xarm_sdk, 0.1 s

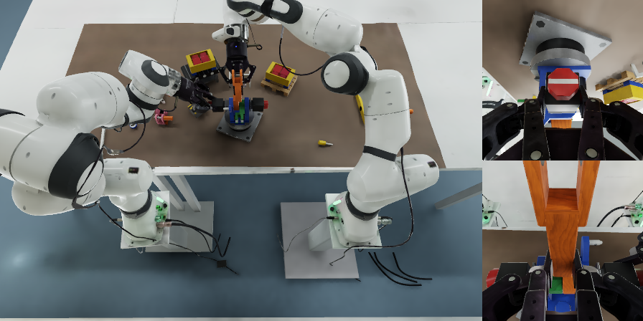R 346 36 194, -87 -5 -49, -4 100 -2, 23. L 336 126 134, 5 -73 -69, 100 5 2, 39. Camera -294 6 982, 42 2 -91, 1 -100 -2
right.set_servo_cartesian([345.8, 36.0, 194.1, -177.7, -60.8, -179.4])
right.set_gripper_position(219)
left.set_servo_cartesian([335.8, 125.8, 133.9, 178.0, 46.7, 91.5])
left.set_gripper_position(373)

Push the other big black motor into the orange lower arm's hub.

right.set_gripper_position(0)
left.set_servo_cartesian([338.4, 118.4, 131.2, 181.0, 45.6, 91.7])
left.set_gripper_position(0)
